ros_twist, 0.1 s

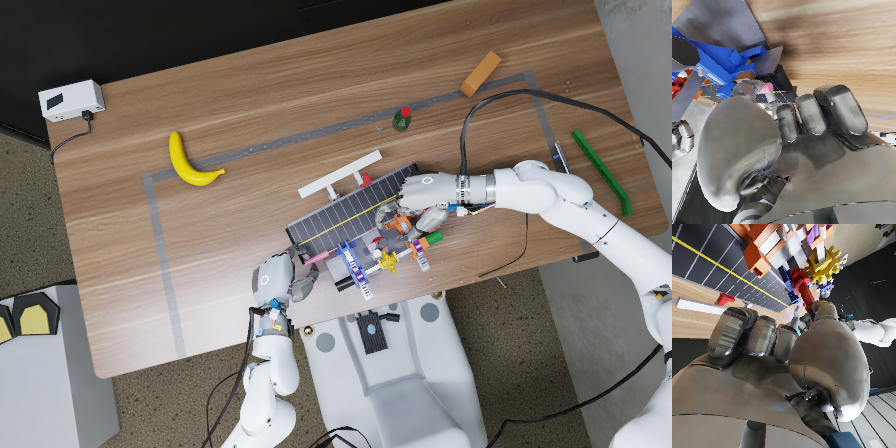R 453 -38 198, -39 53 -75, -82 -57 3, 34, tips -63 -143 230, -61 -185 230, -28 -145 132, -7 -147 129, 13 -153 122. L 444 139 118, 4 -48 -88, 91 38 -16, 8, tips -62 158 214, -64 178 217, -33 152 123, -12 154 120, 8 159 113. Camera 404 98 1133, 10 -3 -99, -28 -96 0

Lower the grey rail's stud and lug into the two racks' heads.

right_twist: {linear: {x: 0.000, y: 0.000, z: 0.000}, angular: {x: 0.00, y: 0.00, z: 0.00}}
right_gripper: {position: 0.036}
right_thumb: {thumb_x: 0.000, thumb_y: 0.000, thumb_z: 0.000}
right_index: {index_x: 0.000, index_y: 0.000, index_z: 0.000}
right_middle: {middle_x: 0.000, middle_y: 0.000, middle_z: 0.000}
right_ring: {ring_x: 0.000, ring_y: 0.000, ring_z: 0.000}
right_little: {little_x: 0.000, little_y: 0.000, little_z: 0.000}
left_twist: {linear: {x: 0.000, y: 0.000, z: 0.000}, angular: {x: 0.00, y: 0.00, z: 0.00}}
left_gripper: {position: 0.000}
left_thumb: {thumb_x: 0.000, thumb_y: 0.000, thumb_z: 0.000}
left_index: {index_x: 0.000, index_y: 0.000, index_z: 0.000}
left_middle: {middle_x: 0.000, middle_y: 0.000, middle_z: 0.000}
left_ring: {ring_x: 0.000, ring_y: 0.000, ring_z: 0.000}
left_little: {little_x: 0.000, little_y: 0.000, little_z: 0.000}
